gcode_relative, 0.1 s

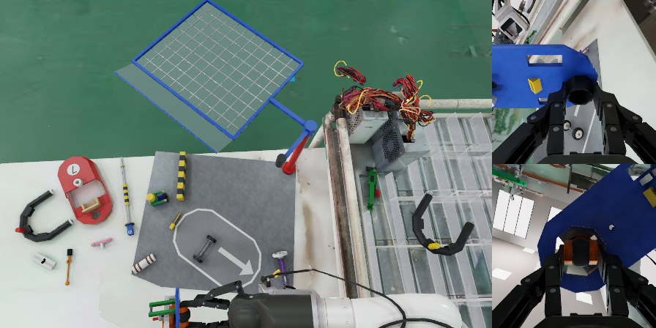R 370 110 283, -4 98 -21, -94 -11 -31, 36. L 279 145 166, 41 -85 -32, -58 3 -82, 29. Camera 447 23 918, 34 -3 -94, 3 -100 4

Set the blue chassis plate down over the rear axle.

T1 G91 G1 X0.0 Y0.0 Z0.0 A-0.1 B2.9 C0.0 S0.0
T2 G91 G1 X4.0 Y2.2 Z-2.2 A0.7 B-1.6 C-1.0 S0.0
